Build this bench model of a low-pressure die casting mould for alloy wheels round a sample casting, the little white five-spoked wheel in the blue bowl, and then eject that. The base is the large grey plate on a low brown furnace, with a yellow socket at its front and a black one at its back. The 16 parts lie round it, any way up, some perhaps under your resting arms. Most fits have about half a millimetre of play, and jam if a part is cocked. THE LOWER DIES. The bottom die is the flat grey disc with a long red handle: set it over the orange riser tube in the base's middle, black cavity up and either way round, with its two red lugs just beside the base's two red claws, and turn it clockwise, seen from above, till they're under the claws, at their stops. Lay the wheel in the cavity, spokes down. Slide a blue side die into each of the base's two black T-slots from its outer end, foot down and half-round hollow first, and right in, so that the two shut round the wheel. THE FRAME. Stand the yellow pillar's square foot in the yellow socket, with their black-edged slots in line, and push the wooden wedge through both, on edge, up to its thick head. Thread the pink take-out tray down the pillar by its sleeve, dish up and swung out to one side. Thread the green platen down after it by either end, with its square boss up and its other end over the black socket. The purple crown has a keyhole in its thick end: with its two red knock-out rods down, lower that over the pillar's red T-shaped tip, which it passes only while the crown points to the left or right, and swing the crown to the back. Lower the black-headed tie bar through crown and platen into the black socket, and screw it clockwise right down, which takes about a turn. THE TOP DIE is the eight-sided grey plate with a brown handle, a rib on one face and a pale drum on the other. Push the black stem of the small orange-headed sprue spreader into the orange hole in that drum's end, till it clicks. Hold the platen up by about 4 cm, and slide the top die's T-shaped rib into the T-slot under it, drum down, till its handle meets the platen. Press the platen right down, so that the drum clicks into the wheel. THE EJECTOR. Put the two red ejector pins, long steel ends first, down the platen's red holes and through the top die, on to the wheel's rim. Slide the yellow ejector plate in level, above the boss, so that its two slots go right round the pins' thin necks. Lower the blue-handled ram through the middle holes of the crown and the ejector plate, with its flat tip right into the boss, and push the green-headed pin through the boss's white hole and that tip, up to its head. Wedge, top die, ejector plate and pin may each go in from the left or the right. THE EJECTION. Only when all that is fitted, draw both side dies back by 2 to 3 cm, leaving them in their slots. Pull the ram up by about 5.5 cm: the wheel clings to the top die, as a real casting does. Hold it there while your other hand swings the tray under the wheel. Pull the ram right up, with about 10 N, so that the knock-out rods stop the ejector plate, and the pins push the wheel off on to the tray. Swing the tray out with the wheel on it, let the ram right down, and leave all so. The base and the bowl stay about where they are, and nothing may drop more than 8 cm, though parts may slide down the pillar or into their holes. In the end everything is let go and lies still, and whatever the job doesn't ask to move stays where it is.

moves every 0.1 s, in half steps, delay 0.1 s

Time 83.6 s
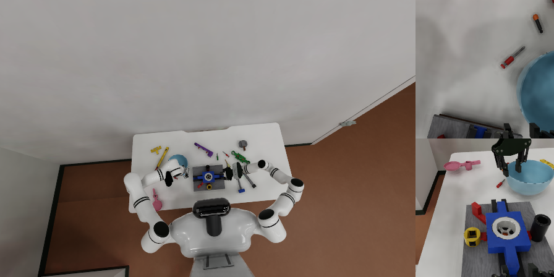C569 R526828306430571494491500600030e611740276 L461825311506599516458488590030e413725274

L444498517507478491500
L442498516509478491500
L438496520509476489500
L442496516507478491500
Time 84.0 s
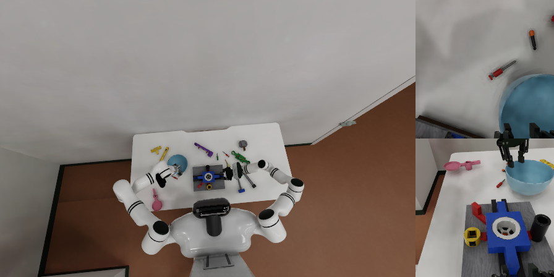C569 R526828306430571494491500600030e611740276 L451825315509597522445487583030e405725266

L442496518507478491500
L438496520509476489500
L440498516507478491500
L442498516507478489500
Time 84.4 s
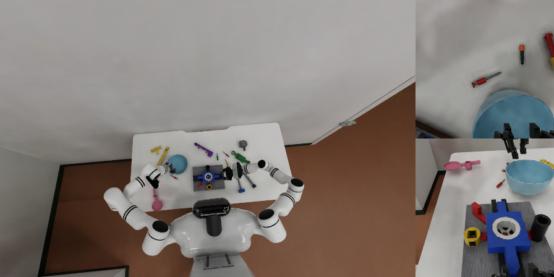C569 R526828306430571494491500600030e611740276 L437824319512595529431487571030e398724256

L436496522509476487500
L438496518507478491500
L438496518505478488505
L438496522508476485505
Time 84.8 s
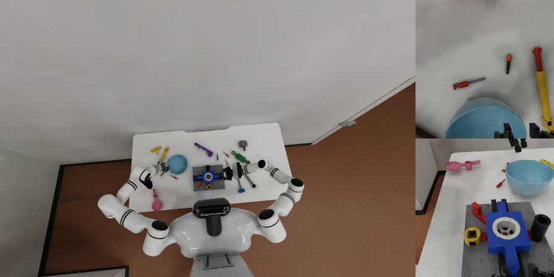C569 R526828306430571494491500600030e611740276 L427823323517592536421490561031e394724249

L436498518507476489500
L448498515505482490500
L456496514505484490500
L461498512505484492500
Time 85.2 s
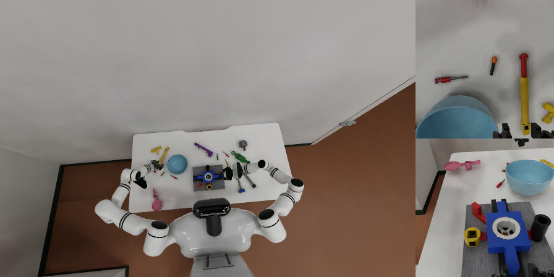C569 R526828306430571494491500600030e611740276 L417822326518589541414494550034e393725245

L471500507503488492500
L477500508503492494500
L485502505500494496500
L490502503500494496500
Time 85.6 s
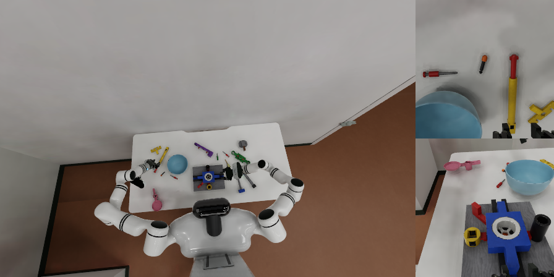C569 R526828306430571494491500600030e611740276 L411822328518588545410497544034e393727243

L490500503502494496500
L486500503502494496500
L485500505500494496500
L485500505500494496500
